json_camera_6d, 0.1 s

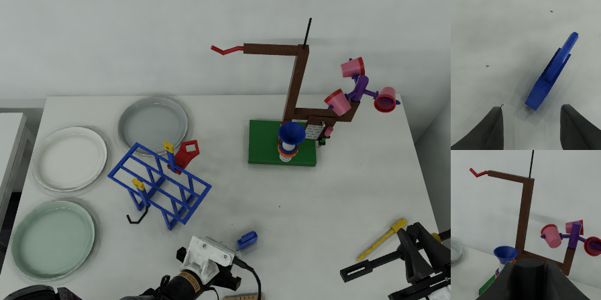R 268 125 580, -33 -81 48, 94 -35 6, 16. L 0 219 860, 52 -26 82, 84 33 -43, 33. Camera 912, 0 -50 -87
{"right": {"position": [0.268, 0.125, 0.580], "rotation": [-0.124, -0.471, -0.873, 0.935, -0.350, 0.056], "gripper": 0.016}, "left": {"position": [0.000, 0.219, 0.860], "rotation": [0.160, -0.908, -0.387, 0.840, 0.331, -0.431], "gripper": 0.033}}

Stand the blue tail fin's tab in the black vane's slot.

{"right": {"position": [0.268, 0.125, 0.580], "rotation": [-0.125, -0.470, -0.874, 0.935, -0.350, 0.055], "gripper": 0.001}, "left": {"position": [0.000, 0.222, 0.860], "rotation": [0.152, -0.894, -0.421, 0.831, 0.346, -0.435], "gripper": 0.034}}
